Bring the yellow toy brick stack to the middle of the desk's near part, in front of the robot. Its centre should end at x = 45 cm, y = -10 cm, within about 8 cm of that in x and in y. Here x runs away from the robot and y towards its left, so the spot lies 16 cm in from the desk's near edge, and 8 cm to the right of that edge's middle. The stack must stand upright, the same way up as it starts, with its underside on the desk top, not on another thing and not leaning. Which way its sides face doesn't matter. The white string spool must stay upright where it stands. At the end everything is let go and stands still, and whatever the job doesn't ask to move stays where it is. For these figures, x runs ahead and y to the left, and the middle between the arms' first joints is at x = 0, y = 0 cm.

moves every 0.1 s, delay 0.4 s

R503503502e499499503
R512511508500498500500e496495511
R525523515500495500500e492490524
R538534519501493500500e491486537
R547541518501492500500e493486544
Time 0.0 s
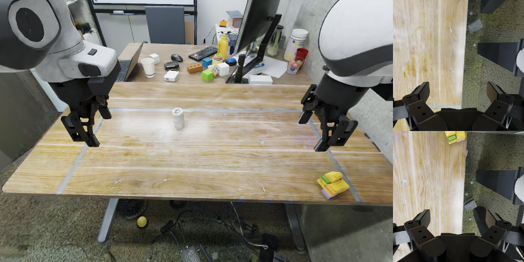C546 R570586323499600498500498400085e569499207 L444585325502600501502501400085e444500206

R553546514501491500500e498488548
R557550508501490499500e504490553
R558552502501490499500e510493552
R554550494501490499500e515497548
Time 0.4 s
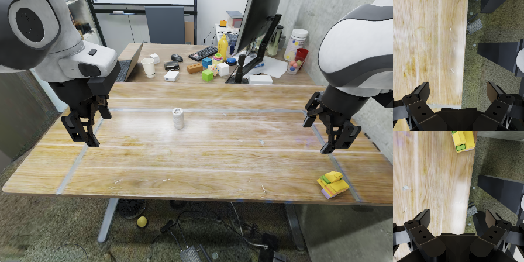C546 R582597328499600499508499400085e567496217 L444585325502600501502501400085e444500206

R548545489501491500500e519500542
R538538487501493500500e519502533
R528529488501495500500e516503524
R515516493500497500500e510502514
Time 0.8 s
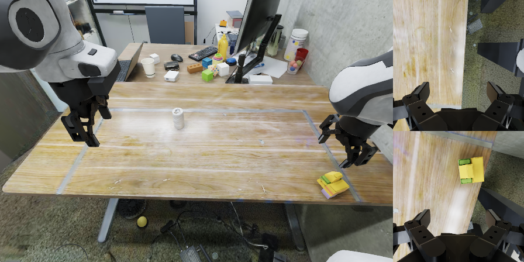C546 R606618330500600500522500403085e569492237 L444585325502600501502501400085e444500206

R504505498e503501505
R499499502
hold
hold
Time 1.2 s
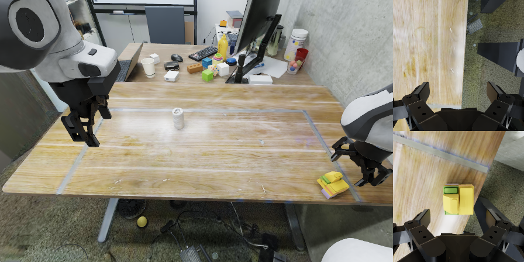C546 R621633325500600500531500405085e575492250 L444585325502600501502501400085e444500206

hold
hold
hold
R500514501500499500500
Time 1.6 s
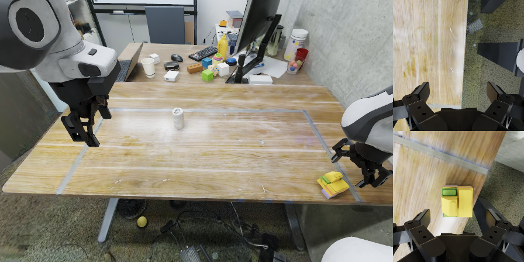C546 R621633325500600500532500405085e577493252 L444585325502600501502501400085e444500206

R499527501500498500500
R499525502
R500519501
R501513501
R500519501
R500518501
R501511502
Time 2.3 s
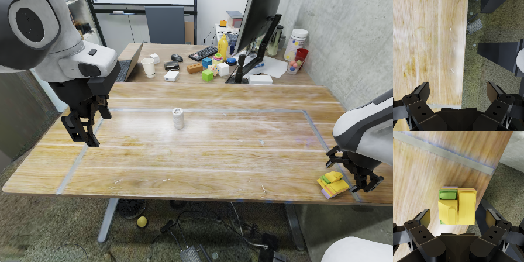C546 R621642325500600500534500406085e580494259 L444585325502600501502501400085e444500206

R500508501
R500508501
R500509501
R501508501
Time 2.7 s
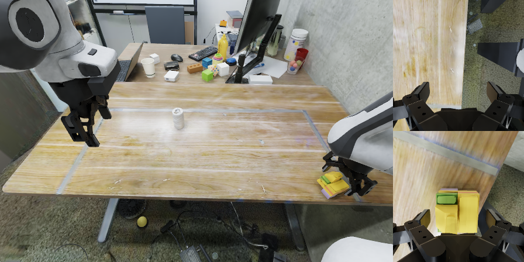C546 R621648325500600500534500406085e584497265 L444585325502600501502501400085e444500206

R500508501
R500506501
R500504501
hold
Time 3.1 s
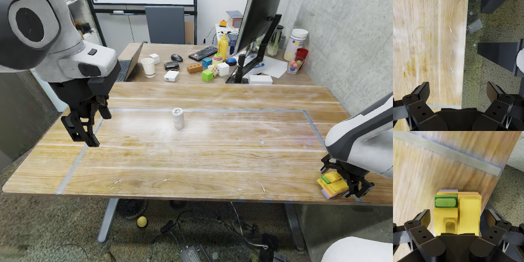C546 R621651325500600500534500406085e586498267 L444585325502600501502501400085e444500206

hold
hold
R500501500501500500460
R500501500501500500460
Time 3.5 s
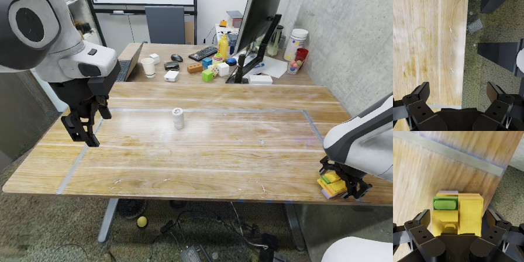C546 R621653325500600500534500406085e587499269 L444585325502600501502501400085e444500206

R500500500500500500460
R500500500500500500460
R500500500500500500460
R500500499500500500460
R500491500500500500460
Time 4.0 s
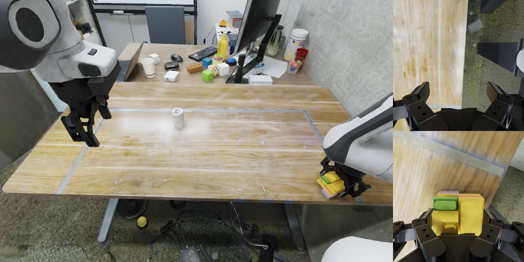C546 R621653325500600501533501406067e587499269 L444585325502600501502501400085e444500206

R499483500
R492471501
R485467503
R488480502
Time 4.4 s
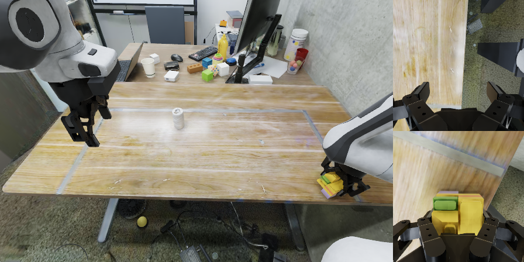C546 R621653325500600501533501406061e586498268 L444585325502600501502501400085e444500206

R497495499
R503504497
hold
hold
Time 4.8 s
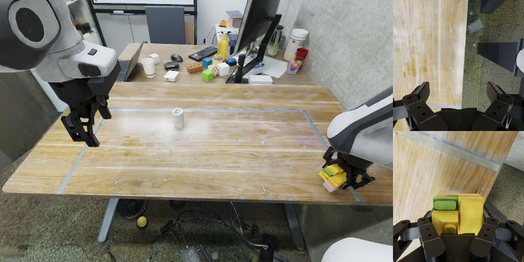C546 R617642327500600501534501406061e580495260 L444585325502600501502501400085e444500206

hold
hold
hold
hold
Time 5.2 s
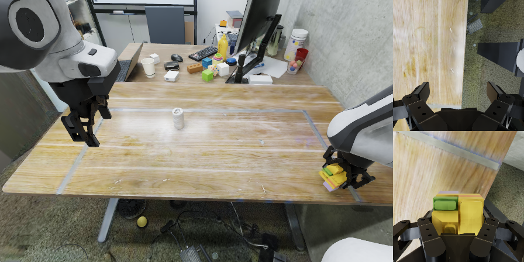C546 R618642327500600501533501406061e580494259 L444585325502600501502501400085e444500206

R496500504e499500502
R484501514e498501506
R467501529e496502512
R450502540e493504518
R436503544e489505522
R424503542e485506523
R415504537e480507523
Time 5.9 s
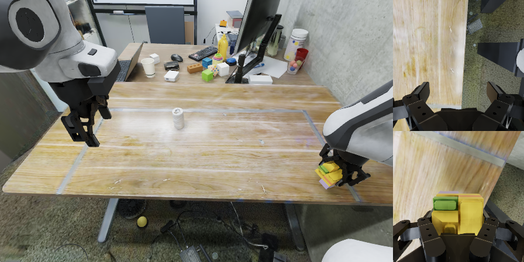C546 R613642330500600501534501406061e578495260 L444585325502600501502501400085e444500206

R411504530e477507521
R410505521e475508518
R416504511e475507514
R429504504e477506510
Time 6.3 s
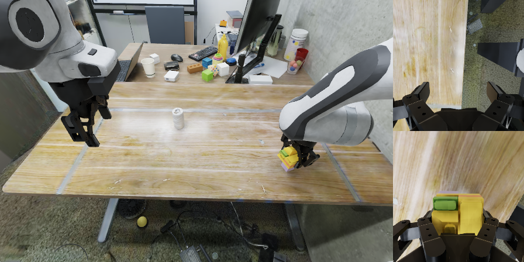C546 R588642346500600501534501406061e574496267 L444585325502600501502501400085e444500206

R447503500e482505507
R471503500e489504505
R492502501e496502503
R502501502
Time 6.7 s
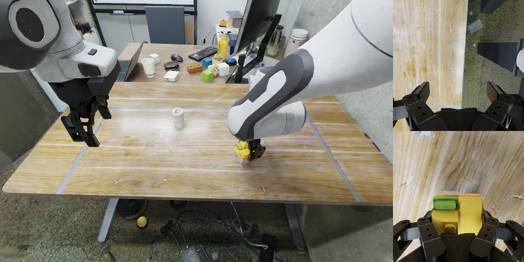C546 R545644354499600501534501406061e563499274 L444585325502600501502501400085e444500206

R502501501
hold
hold
R500508501
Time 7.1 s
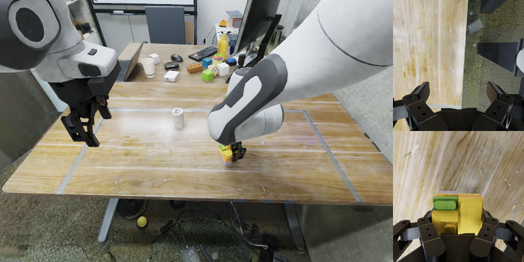C546 R534644354500600501533501406061e558500275 L444585325502600501502501400085e444500206

R500513501
R499515502
R499511502
R499507501
R500506501
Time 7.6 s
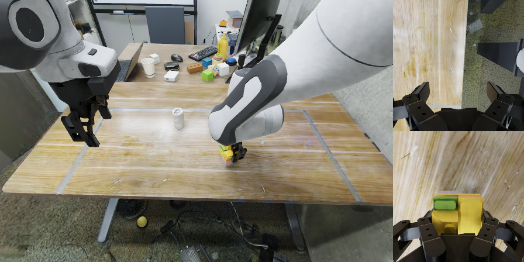C546 R534646353500600500533500406061e558501276 L444585325502600501502501400085e444500206

R500507501
R500507501
R500508501
R500506501
